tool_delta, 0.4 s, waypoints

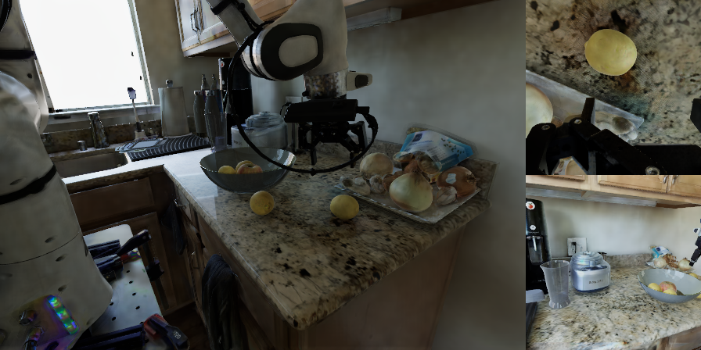R 159 206 577, 16 98 14, -86 7 50, 88. Camera 333, -2 36 93, 100 5 0

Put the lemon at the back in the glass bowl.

R526471502504497507500
